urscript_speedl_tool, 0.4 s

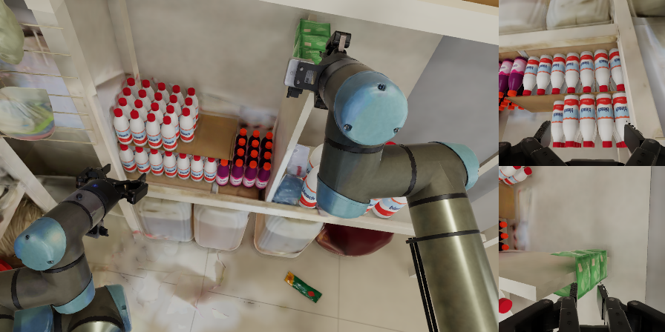R 204 417 510, 9 50 86, 6 -87 50, 26. L -209 740 421, 20 54 82, -97 0 24, 87. Camera 1469, 11 84 53, 99 -13 0

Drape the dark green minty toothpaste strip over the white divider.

speedl(in_tool([0.004, -0.112, -0.185, 0.26, -0.01, -0.01]), a=5) # right
rq_move(145) # right
speedl(in_tool([0.000, 0.000, 0.000, 0.00, 0.00, 0.00]), a=5) # left
rq_move(1) # left
